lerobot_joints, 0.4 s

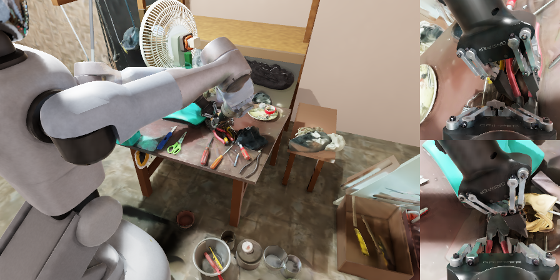R joints 34 69 -117 54 93 -3 -34, 654 -122 14, 23 48 -85, 91 -42 0, 33. L joints -6 -88 41 -34 12 -9 45, 698 -133 24, 29 -56 -78, -76 36 -55, 0. Camera -199 -592 766, 66 38 -65, 50 -86 0
{"right_j1.pos": 34.2, "right_j2.pos": 68.9, "right_j3.pos": -117.4, "right_j4.pos": 54.5, "right_j5.pos": 92.9, "right_j6.pos": -3.4, "right_j7.pos": -34.5, "right_grip.pos": 32, "left_j1.pos": -5.5, "left_j2.pos": -88.4, "left_j3.pos": 41.0, "left_j4.pos": -34.4, "left_j5.pos": 12.3, "left_j6.pos": -9.1, "left_j7.pos": 44.9, "left_grip.pos": 0}

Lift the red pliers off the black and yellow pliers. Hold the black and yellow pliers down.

{"right_j1.pos": 34.2, "right_j2.pos": 68.9, "right_j3.pos": -117.4, "right_j4.pos": 54.5, "right_j5.pos": 93.1, "right_j6.pos": -3.4, "right_j7.pos": -34.5, "right_grip.pos": 0, "left_j1.pos": -5.2, "left_j2.pos": -89.3, "left_j3.pos": 41.3, "left_j4.pos": -32.6, "left_j5.pos": 12.5, "left_j6.pos": -9.8, "left_j7.pos": 44.2, "left_grip.pos": 0}
